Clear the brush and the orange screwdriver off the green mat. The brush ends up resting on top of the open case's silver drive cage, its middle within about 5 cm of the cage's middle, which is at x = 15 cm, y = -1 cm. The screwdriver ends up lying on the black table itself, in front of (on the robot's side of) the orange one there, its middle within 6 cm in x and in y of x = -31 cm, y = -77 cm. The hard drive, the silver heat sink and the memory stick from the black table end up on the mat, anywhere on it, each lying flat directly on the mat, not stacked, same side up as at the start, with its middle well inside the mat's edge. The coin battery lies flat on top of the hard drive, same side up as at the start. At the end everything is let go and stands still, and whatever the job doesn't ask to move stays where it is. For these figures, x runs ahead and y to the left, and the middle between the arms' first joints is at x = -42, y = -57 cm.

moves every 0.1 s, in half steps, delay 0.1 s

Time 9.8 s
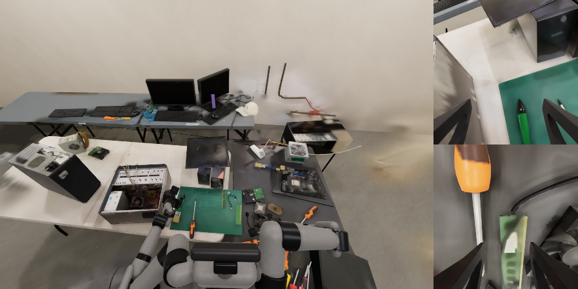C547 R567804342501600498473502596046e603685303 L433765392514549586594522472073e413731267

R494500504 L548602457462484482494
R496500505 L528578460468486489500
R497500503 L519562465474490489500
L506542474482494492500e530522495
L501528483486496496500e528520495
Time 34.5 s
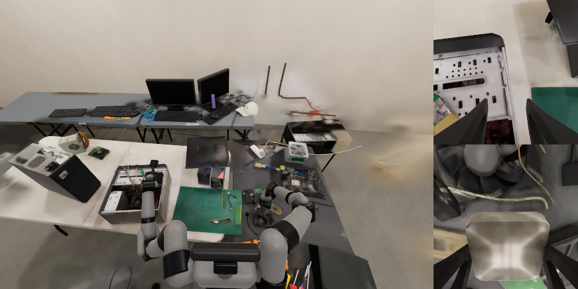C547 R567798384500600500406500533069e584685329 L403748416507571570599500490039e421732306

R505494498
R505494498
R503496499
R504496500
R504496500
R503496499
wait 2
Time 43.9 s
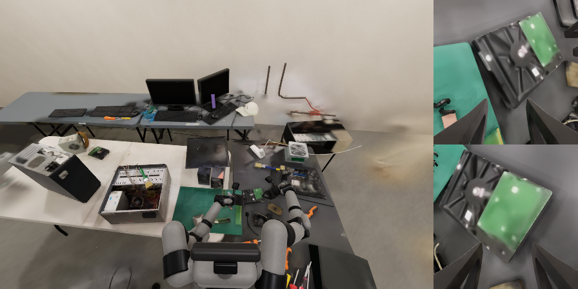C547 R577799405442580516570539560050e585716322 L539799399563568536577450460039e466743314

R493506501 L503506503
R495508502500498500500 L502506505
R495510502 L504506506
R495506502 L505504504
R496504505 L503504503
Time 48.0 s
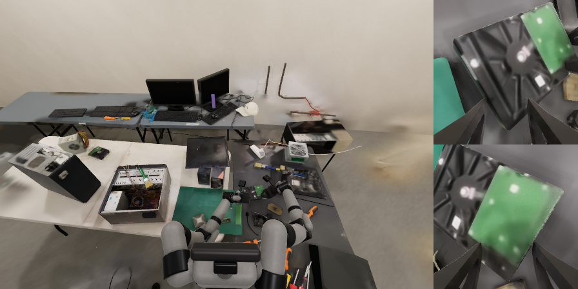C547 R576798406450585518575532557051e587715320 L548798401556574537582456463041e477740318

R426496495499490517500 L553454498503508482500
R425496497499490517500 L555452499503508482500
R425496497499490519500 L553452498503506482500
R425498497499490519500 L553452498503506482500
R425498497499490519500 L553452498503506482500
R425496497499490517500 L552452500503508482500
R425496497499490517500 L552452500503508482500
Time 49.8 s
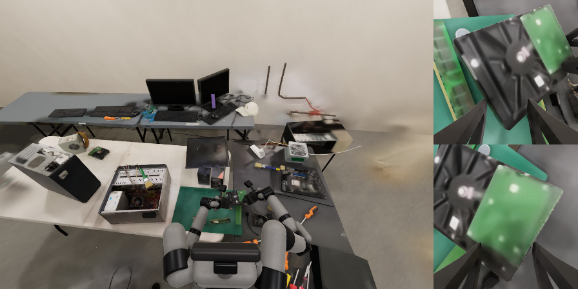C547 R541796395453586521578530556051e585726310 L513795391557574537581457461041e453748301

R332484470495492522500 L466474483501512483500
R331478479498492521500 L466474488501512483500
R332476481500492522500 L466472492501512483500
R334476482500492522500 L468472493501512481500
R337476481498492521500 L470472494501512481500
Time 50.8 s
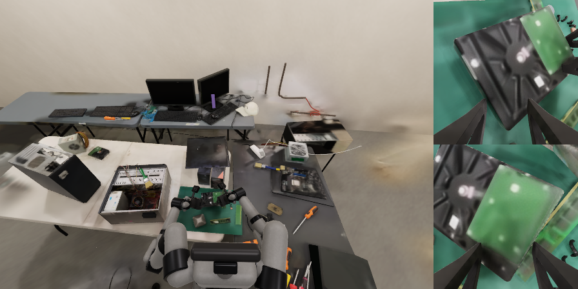C547 R497798393453585522579530553051e559739315 L469797391557574534580457459041e426740296

R394496494499490519500 L530500511501510481500
R417494491499490519500 L552498507503510482500
R425486488499490519500 L561490504504510480500
R429478487500492520500 L565480501504510480500
R430474486499492519500 L565478499502510479500
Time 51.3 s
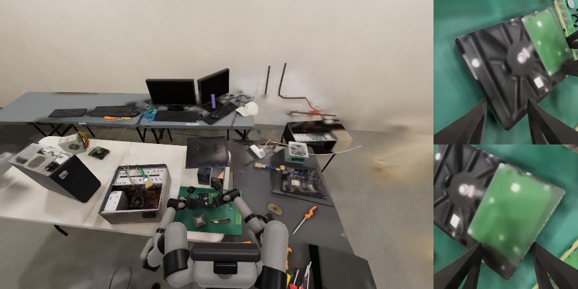C547 R491803394452585521579531553051e553739317 L463802392558574534580457459041e423738297

R430474486499492519500 L566474498503510482500
R431474484499492519500 L566474498503510482500
R431472484499492519500 L566474498503510482500
R431472484499492519500 L566474498503510482500
R431474484499492519500 L566474498503510482500
R431472484499492519500 L566474498504510480500
R447478486499492519500 L551480498503508484500
R463484489499492519500 L534486497501506487500
R484490491499492519500 L515494495500504494500
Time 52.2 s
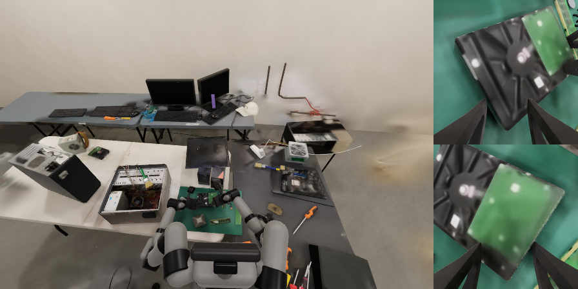C547 R491803395451585521578532553051e553739317 L463802392558574534580457459041e423738297

R502498494498494514500 L495502496499500497500
R519484497498496510500 L480486496
R533472499 L465470496501500498500
R545464502509470495500 L458448482
R554464506518444488500 L460436466
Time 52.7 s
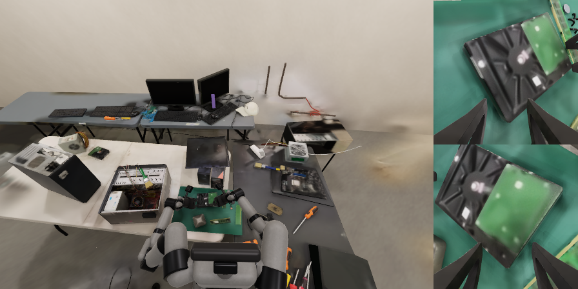C547 R493800393442580517571539559050e559736318 L459797392559573535580456458040e421736296

R564470512527420481500 L468440452
R573480518531410478500 L466448447
R576490515530406476500 L476466455
R568488518532408476500 L487478464
R553492523532408475495 L499492476
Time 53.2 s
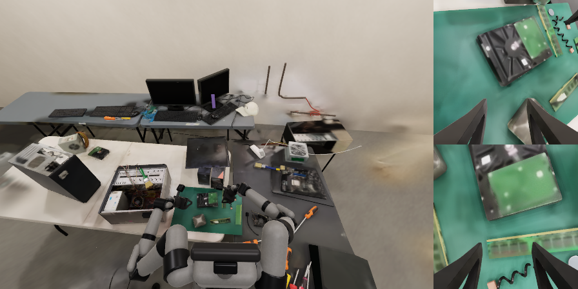C547 R505794395449586495512513598050e573715329 L450783385558573536580457458040e414733287

R544498523534408471495 L502500486
R531504528537410470494 L503502493
R515502532538410471500 L502500494
R507508540542412468494 L502500494
R503512545544414467500 L502502494
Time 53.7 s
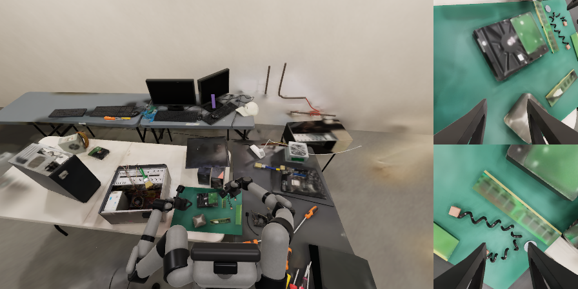C547 R516795402480598496436491576041e569705336 L450782383558573535580457458040e413733286

R496512546544416469494 L502500496
R491510546543418470500
R492512540537432474495
R493514532531444478500
R495520517516466487500
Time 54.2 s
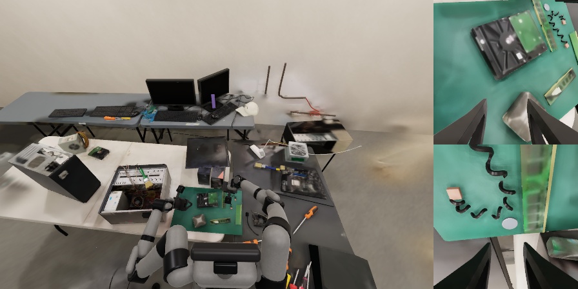C547 R517798414500596527401496514032e559702341 L450782383559573534579456458040e413732286

R498526506507484494500
R496520500
R493512495
R494504498
hold
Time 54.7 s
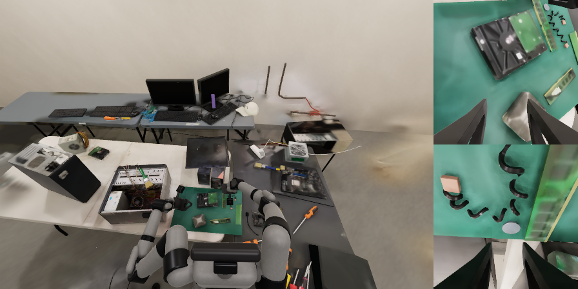C547 R517802415502595532400501503031e555703341 L450782382559573534579456458040e413732286

hold
R498508495
R500516489
R503522488
R502524490
R502514496
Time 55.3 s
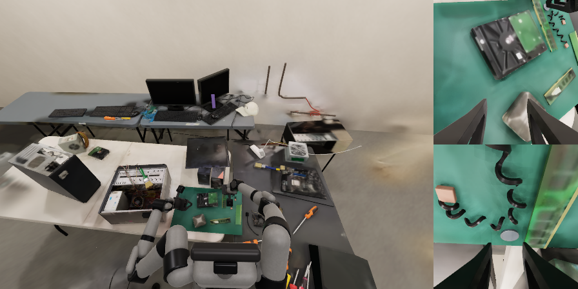C547 R516804414501595532400501502031e555704341 L450782382559573534579456458040e413732286

R501506498
hold
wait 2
R497502503500510500500
R496506505500518500500
R496510500497516501500
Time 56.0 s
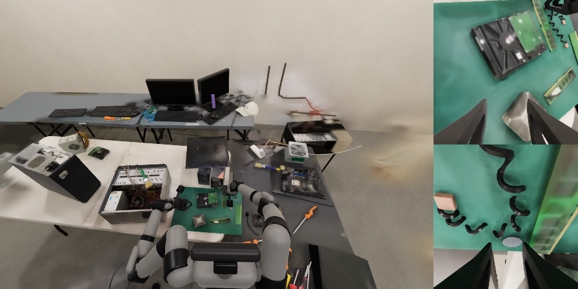C547 R517806414503594533400501506031e554705341 L450782382559573534579456458040e413732286

R497512497497512501500
R503512499498508499500
R500516496
R499510497
R500506494
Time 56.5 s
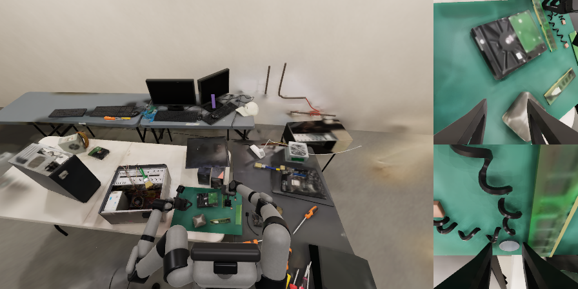C547 R516807415505595531401501513030e552706341 L450782382559573534579456458040e413732286

R500506494500500500495
R502506494500502500495
R503506493498500499492
R505506493498500499492
R505506493498500499492
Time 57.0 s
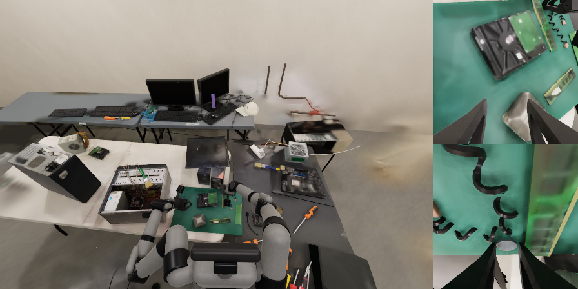C547 R516807415504595532401500513021e552706341 L450782382559573534579456458040e413732286

R505506493498500499492
R507506494498500499495
R506506496500500500495
R504490495500500500506
R505474493
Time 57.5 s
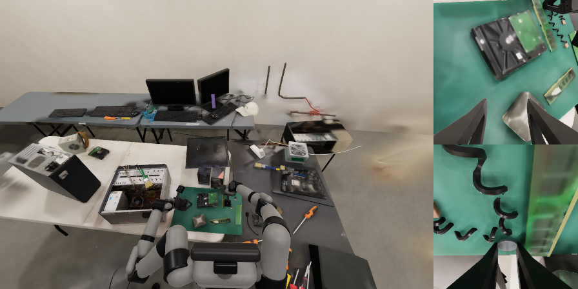C547 R516807414504595532401500513018e553706341 L450782382559573534579456458040e413732286

R501458492
R496448494
R494454500
R496468498
R500480504
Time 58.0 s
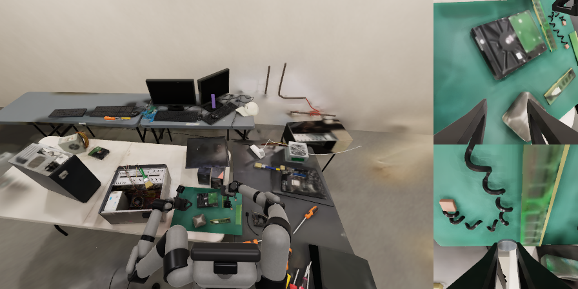C547 R515801410504595531401500513018e560703339 L450782382559573534579456458040e413732286

R497486507
R495488511
R495488511
R495488511
R495488511
R496490509
R496494505
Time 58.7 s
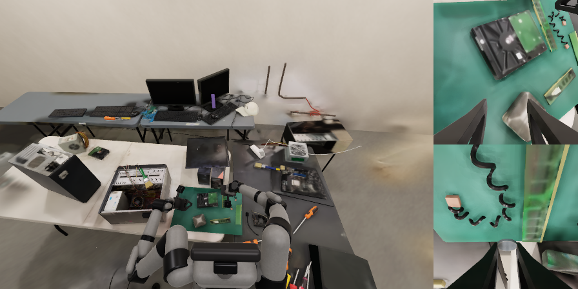C547 R515799410505595531401500513018e562702339 L450782382559573534579456458040e413732286

R497496503
R497496503
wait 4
R474498489
R448496480
R402494465
R378494455
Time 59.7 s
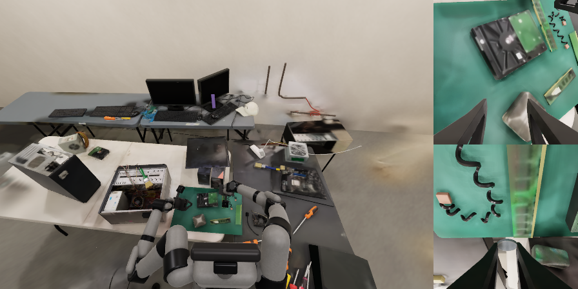C547 R510797409506594533401501514018e560702339 L450782382559573534579456458040e413732286

R375498452
R387498454
R430516470
R461532479
R492538492
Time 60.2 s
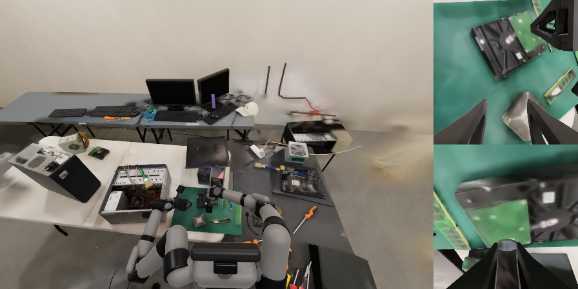C547 R485797400504595532401499513018e550707340 L450782382559573534579456458040e413732286

R506534496
R503520497
R495508496
R497504497
R499506497
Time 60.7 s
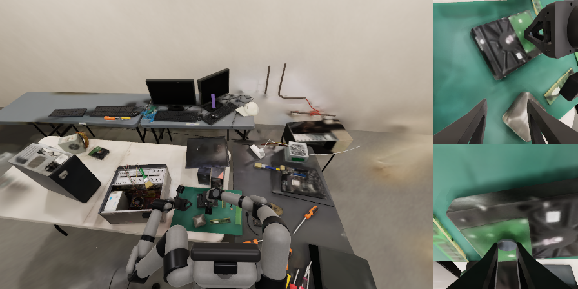C547 R485801400505595532401500514018e547709340 L450782382559573534579456458040e413732286

R501506498
R501506498
R501504498
R501504498
hold
hold
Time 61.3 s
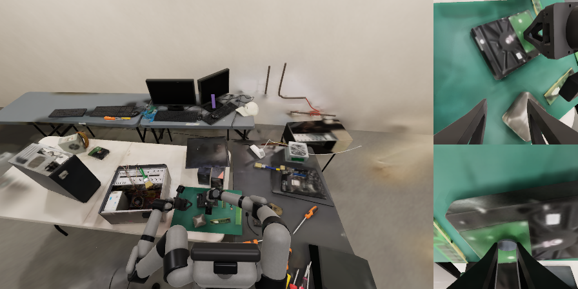C547 R485802400504595532401500513018e547709339 L450782382559573534579456458040e413732286

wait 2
R500500500500500500517
R500500500500500500517
R500500500500500500511
hold
R500480500
